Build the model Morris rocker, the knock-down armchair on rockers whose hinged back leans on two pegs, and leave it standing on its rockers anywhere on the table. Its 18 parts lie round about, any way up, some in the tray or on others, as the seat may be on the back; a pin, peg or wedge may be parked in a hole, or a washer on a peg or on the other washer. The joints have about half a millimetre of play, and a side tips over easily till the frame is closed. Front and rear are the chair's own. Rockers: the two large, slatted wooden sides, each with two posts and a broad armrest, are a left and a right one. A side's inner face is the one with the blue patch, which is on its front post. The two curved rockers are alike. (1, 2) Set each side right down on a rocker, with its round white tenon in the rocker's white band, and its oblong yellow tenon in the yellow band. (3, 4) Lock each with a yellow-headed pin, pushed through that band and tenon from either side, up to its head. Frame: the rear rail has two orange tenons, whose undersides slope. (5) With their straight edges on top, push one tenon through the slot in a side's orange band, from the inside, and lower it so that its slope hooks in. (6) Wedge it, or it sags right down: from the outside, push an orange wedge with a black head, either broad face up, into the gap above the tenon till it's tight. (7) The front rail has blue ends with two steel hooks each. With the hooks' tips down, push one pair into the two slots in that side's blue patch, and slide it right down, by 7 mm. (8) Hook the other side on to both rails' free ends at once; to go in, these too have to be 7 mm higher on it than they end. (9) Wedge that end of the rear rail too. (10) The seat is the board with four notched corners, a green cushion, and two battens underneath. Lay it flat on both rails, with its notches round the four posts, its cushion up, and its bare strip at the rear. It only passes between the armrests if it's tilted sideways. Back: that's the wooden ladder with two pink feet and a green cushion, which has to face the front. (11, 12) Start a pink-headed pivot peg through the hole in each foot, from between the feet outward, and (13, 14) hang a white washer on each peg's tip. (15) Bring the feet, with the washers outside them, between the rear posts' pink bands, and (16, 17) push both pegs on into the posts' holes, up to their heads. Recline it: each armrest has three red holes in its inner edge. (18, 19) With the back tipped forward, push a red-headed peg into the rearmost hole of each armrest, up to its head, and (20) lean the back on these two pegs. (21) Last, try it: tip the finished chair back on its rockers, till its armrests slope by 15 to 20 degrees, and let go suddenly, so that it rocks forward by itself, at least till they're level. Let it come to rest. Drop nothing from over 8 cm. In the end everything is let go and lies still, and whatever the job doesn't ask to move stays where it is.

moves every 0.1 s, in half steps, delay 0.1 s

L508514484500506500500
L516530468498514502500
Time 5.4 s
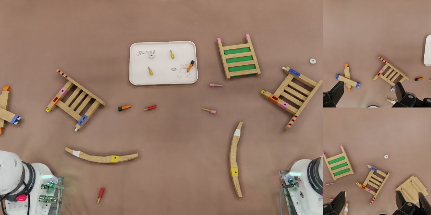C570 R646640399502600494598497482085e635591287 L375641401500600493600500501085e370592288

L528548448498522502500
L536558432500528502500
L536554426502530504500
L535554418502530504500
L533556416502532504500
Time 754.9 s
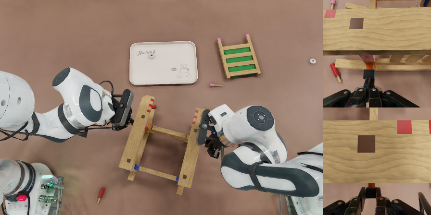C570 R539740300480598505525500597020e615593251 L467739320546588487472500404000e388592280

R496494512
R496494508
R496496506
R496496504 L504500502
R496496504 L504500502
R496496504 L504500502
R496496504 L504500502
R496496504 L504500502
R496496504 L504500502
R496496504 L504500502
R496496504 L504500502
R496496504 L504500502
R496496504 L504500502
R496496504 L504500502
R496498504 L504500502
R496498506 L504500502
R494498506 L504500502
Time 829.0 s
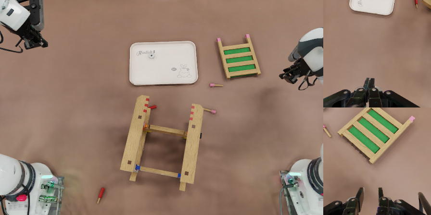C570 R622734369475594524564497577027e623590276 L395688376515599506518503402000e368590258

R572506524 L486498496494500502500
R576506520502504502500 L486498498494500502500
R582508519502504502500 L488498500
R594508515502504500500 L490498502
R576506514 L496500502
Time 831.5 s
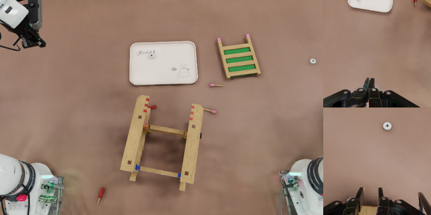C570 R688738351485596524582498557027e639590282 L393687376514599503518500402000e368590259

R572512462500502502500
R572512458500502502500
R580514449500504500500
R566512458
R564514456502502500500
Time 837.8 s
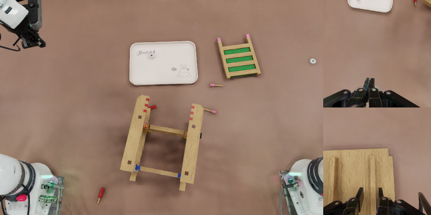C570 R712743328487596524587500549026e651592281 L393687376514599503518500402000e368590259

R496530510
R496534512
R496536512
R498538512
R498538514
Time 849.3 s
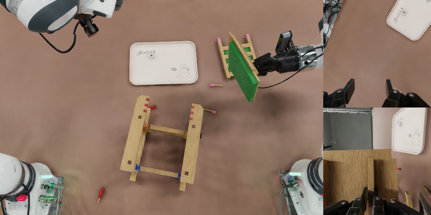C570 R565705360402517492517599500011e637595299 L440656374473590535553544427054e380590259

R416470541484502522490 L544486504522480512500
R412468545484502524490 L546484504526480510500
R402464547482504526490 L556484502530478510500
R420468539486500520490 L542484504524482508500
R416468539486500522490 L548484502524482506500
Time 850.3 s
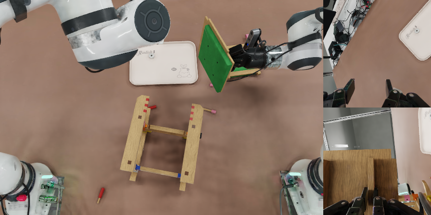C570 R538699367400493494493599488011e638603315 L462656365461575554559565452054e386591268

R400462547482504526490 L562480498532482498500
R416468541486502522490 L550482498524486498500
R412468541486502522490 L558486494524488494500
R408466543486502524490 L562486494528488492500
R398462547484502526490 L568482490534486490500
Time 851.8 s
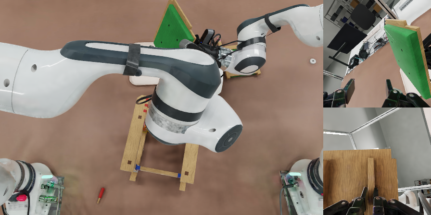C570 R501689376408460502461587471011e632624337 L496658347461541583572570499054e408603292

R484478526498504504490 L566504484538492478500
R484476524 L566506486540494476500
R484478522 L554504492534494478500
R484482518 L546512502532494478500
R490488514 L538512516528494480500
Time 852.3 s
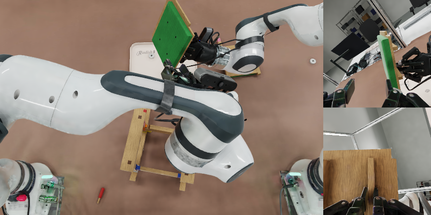C570 R499687378409459503460587471011e631626337 L507663340466528590578561511054e419610292

R498496510 L532510524528494480500
R504500506 L524506526524494482500
R506502504 L518502526520494484500
R504502500 L512498526516494486500
L508494528514494488500
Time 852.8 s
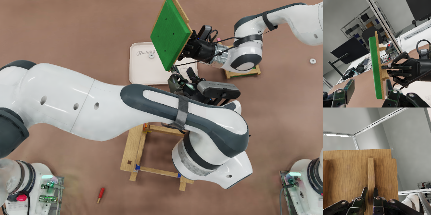C570 R499687380409458504459587471011e632626338 L511668342468521592582554516054e424615292

R500498496 L508492528514494488500
R498498494 L508494528514496490500
R500498496 L508496528514496490500
R500500496 L508494524512496490500
L508490520510496490500
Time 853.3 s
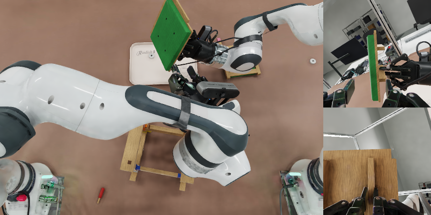C570 R499687380409458504459586470011e632627338 L511671344468518593583552519054e425616293

L508484518510496492500
L506482516508496492500
L506480516508496492500
L506480516508496492500
L504484514506496494500
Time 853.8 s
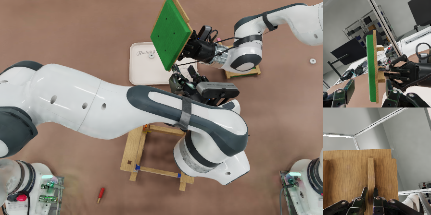C570 R499687380409458504459586470011e632627338 L512670345468517593584550520054e425617293

L502492510504496496500
L500500506
hold
hold
hold
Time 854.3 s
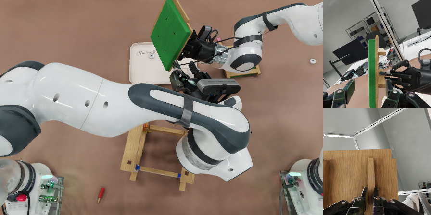C570 R499687380409458504459586470011e632627338 L512669347467515593585548523054e426618294

L500498496
L500496496
L500496496
hold
hold
hold
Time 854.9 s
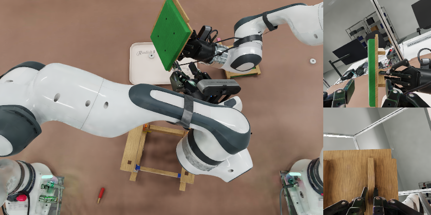C570 R499687380409458504459586470011e632627338 L512669346467516593585548522054e426618294

hold
hold
R502500496
R502502496
R500502496
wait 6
L498498504
L498500506
L498500514500498498500
L496502520
L494504528500496498500
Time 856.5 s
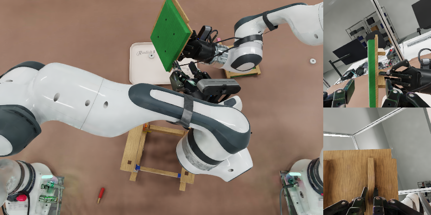C570 R499687379409459503460587470011e632626338 L512669347466516593585548523054e426618294

L492506536
L490508542
L492510544
L496512536
L498510532
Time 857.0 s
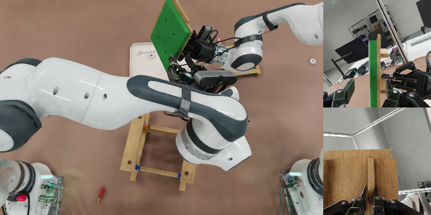C570 R499687379409459503460587470011e632626338 L509669353463516592584547526054e425618296

L498510526
L498508524
L498508520500506498500
L498508520500506498500
L496508522502506500500
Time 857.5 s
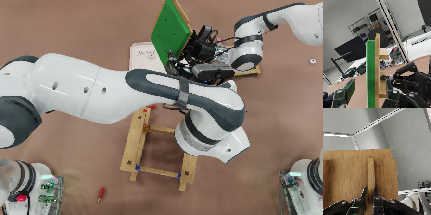C570 R499687379409459503460587470011e632626338 L509670357463517591585547526054e424618298

L496506518502506500500
L496506514502506500500
L498506512502506500500
L498504508502506500500
L500504508502506500500
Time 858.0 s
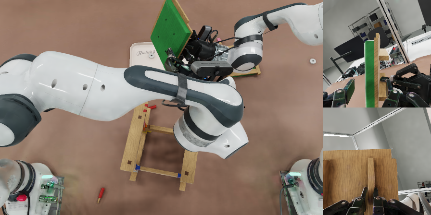C570 R499687379409459503460587470011e632626338 L508670359462517591584547526054e424618298

L500504506502508500500
L500504506502508500500
L500504506502506500500
L498502506
L498502504
hold
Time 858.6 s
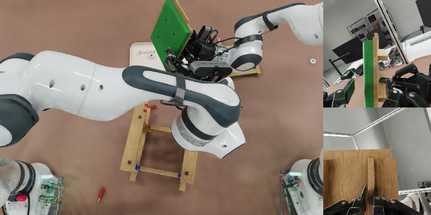C570 R499687379409459503460587470011e632626338 L508671360465516592585547524054e423617298

hold
hold
hold
hold
L502500498500500500460
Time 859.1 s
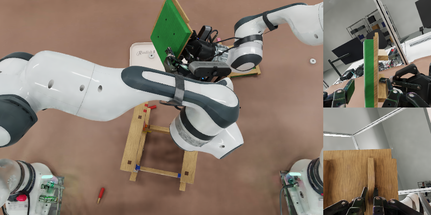C570 R499687379409459503460587470011e632626338 L508671360465516592585547524054e422616298

L502500498500500500460
L502500498500500500460
L502500498500500500460
L502502498500500500474
L502500498500500500478
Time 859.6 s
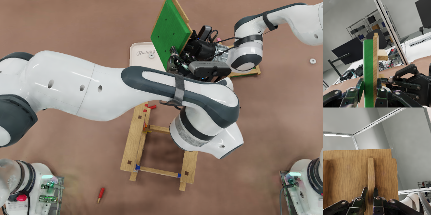C570 R499687379409459503460587470011e632626338 L508671360465516592585547524023e422616298

L502502498500500500478
L502500498500500500478
L502502498
L502502498
L502502498
L500502498
L500502498
L500502498
L502502498
L502502498
R500500502502500500517 L500502498
R500500502500500500517 L500502498
R500500502500500500517 L500502498
R500502502500500500510 L500500500
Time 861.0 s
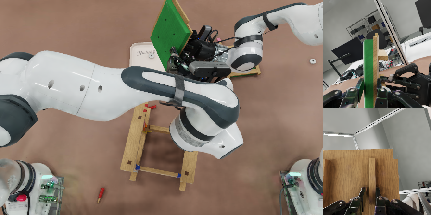C570 R499686379409458503459586471028e632626338 L508671359466516592585547524023e422616298

hold
L500496502
L500496504
L500496504
L500496504
L500496502
L500496504
R502504500 L500496502
R504506500 L500496502
R508508498
R512508498
R518510496
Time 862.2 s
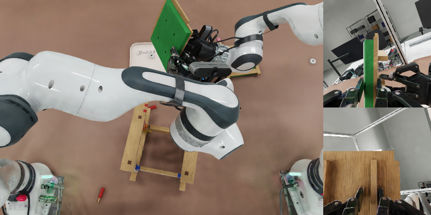C570 R499687380409458504459587471028e632626338 L508671360465516592585546524023e422616298

R524512494
R536516492
R546518488
R542514486
R546512484
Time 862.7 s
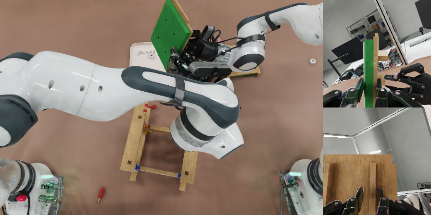C570 R503690381409460504460587471028e633627338 L508671360465516592585546524023e422616298

R544510482
R544510480
R540510480
R534506480
R532506480
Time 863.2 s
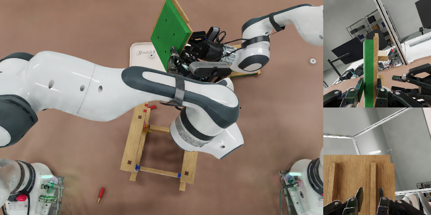C570 R507692381409460504460587471028e635627338 L508671360465516592585546524023e422616298

R532506480
R534506480
R534506480
R530502480
R524500480
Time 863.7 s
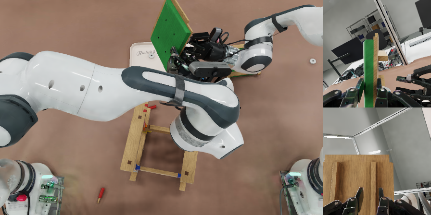C570 R510693381409460504460587471028e636627338 L508671360465516592585546524023e422616298

R520498480
R516498480
R516498480
R516498484
R512498490
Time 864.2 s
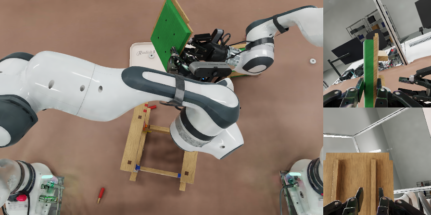C570 R512693379409459503460587470028e637627338 L508671360465516592585547524023e422616298

R504498496
R498496498
R494496500
R494500500
R496502502
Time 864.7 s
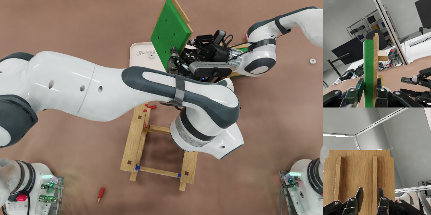C570 R513692378409458503459586470028e639627338 L508671360465516592585547524023e423616298

R498504504
R498504504
R498504504
R498504504
R498504504
R498504504 L498500488500502508490
R498504504 L496500476500504516490
R498504504 L492502456500508526490
R498502504 L488504440500512536490
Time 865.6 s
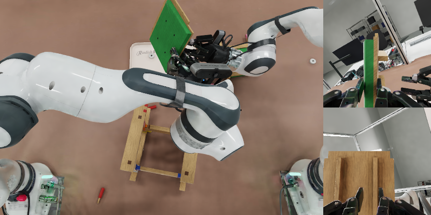C570 R513693378409458503459586470028e639627338 L508671357465515593582552523023e423616297

R498502504 L484506426500514544490
R500502504 L481506422502516548490
R500500504 L477504420502516548490
R500500504 L475500422502518550490
L472496424502518550490
